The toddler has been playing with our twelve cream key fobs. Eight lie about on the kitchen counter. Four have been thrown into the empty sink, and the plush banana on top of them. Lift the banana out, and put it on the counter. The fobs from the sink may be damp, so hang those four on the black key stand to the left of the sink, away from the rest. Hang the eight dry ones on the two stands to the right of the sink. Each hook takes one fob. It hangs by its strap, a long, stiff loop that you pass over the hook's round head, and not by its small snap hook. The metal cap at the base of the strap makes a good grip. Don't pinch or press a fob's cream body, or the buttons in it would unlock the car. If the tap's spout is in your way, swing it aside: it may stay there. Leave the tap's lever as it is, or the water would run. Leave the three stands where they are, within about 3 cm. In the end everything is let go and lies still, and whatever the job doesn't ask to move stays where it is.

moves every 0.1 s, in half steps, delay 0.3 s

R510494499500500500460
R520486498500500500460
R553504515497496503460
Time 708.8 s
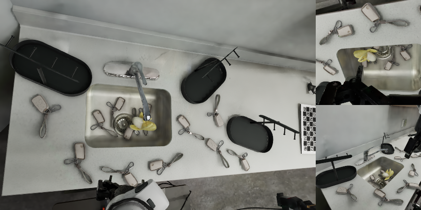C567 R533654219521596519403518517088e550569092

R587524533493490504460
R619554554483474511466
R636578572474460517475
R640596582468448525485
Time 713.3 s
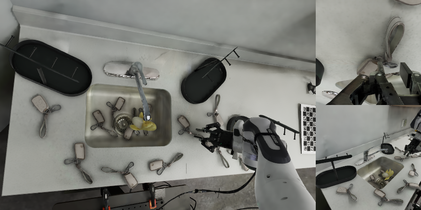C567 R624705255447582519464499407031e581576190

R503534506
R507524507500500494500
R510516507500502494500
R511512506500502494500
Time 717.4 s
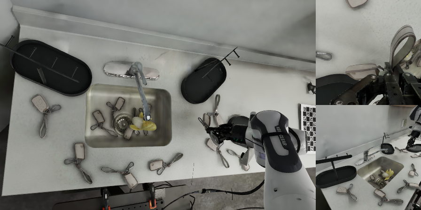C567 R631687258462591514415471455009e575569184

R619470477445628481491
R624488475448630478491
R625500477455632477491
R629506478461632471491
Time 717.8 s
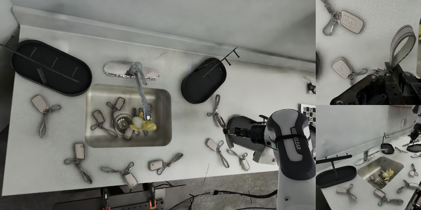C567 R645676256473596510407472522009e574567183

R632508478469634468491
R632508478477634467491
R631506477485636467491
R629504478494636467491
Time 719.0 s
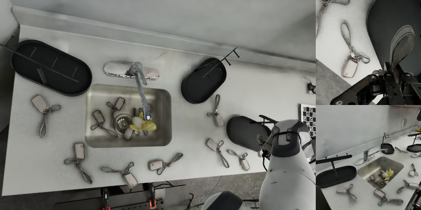C567 R699680241521597507568480570009e577582198

R634466454548596487491
R621462475540576489491
R592470512528548492491
R570480541520530495491
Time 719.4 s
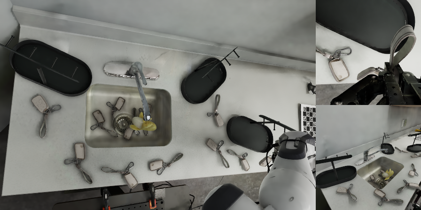C567 R718679229537592512592462509009e583586200

R548492556511516495491
R537498559506508497491
R529500550
R526496541
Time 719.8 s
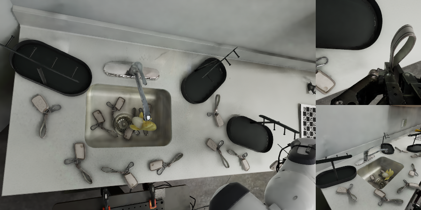C567 R730676225543589515589460479009e589590200

R522492532
R518488527
R517488526
R514486526
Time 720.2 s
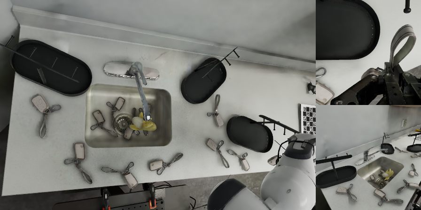C567 R733678229544589514588460476009e591593201

R511486526
R511488526
R508490523
R505496514
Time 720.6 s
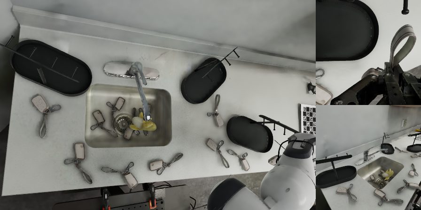C567 R734677230545588514588459476009e591594201

R503500506
hold
hold
hold
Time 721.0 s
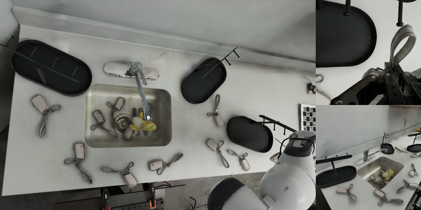C567 R735676233545588515588459476009e592595201

R496498499
R497498500
R497498500
R497498500
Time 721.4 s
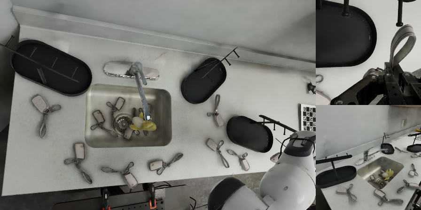C567 R735676233544588515588460476009e593596201

R496498499
R496498499
R496498499
R496498499
R499500504
R501504510
R505506514
R508508517
R508508514
R508510509
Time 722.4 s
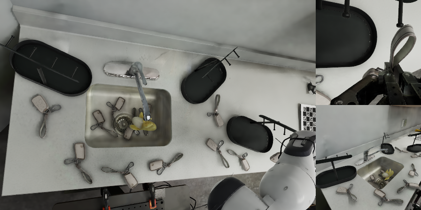C567 R735676233544588515588460476009e593596201

R508510506
R507508504
R507506504
R508506503
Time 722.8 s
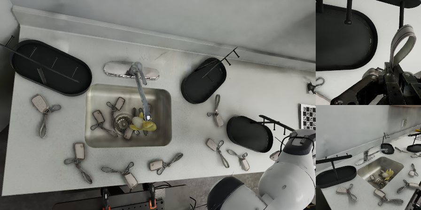C567 R735676235544588516588460476009e593597202

R508506503
R507506502
R506504500
hold
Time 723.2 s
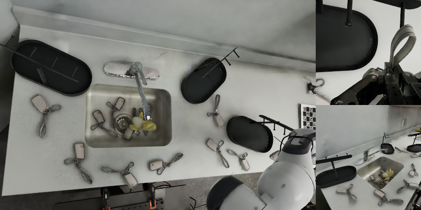C567 R735677235544588515588460476009e593597202

R504500504
R504502510
R504504513
R504506513
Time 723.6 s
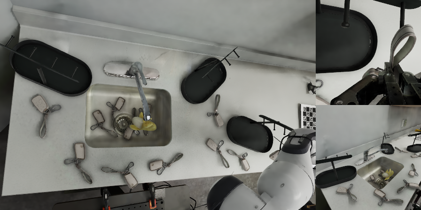C567 R736678236544588515588460476009e594598202

R503506509
R503504503
hold
hold
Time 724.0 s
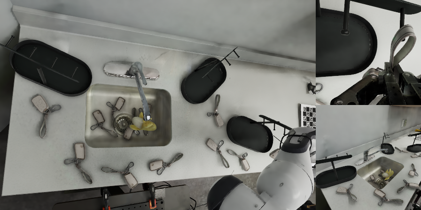C567 R737678237544588516588460476009e595599202

hold
hold
hold
hold
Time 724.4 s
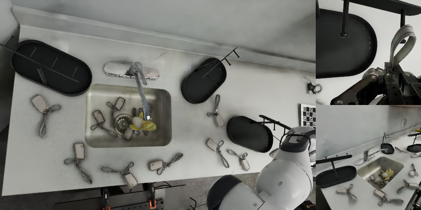C567 R737679238545588516588460476009e595600202

hold
hold
hold
hold
hold
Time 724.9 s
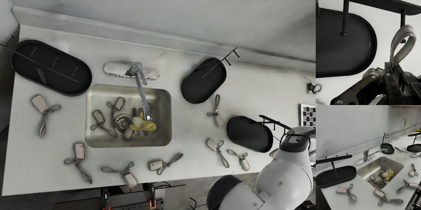C567 R737679238544588515588460476009e595600202

R500500503
R503504506
R505506511
R510508516
R512510519
R514512517
R514510512499500499521
R511508506499500499521
R508506503499500499521
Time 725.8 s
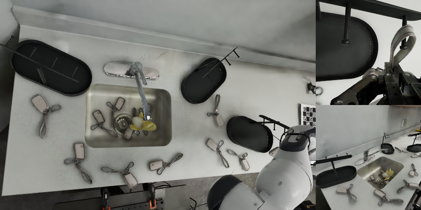C567 R738679240544588516589460476009e596601202

R507504502499500499512
R506504500
R506504500
R503506500
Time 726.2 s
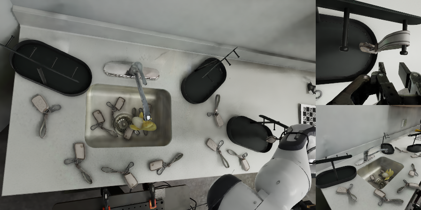C567 R738680241544588515588460476029e597602202

R503504500
hold
hold
hold
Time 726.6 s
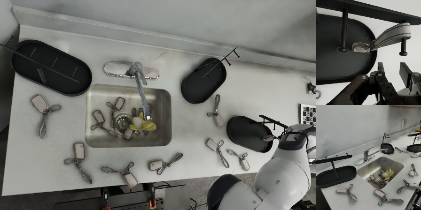C567 R739680241544588515588460476031e597603202

hold
hold
hold
R493496487494498497500
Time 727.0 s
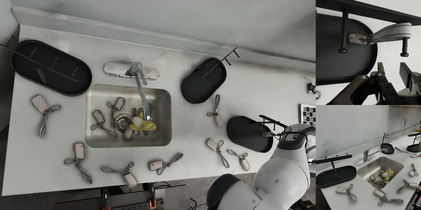C567 R739681241544588515588460476031e597603203

R485492476489494497500
R461484448469482491500
R438478424451470486500
R394482439428454483500
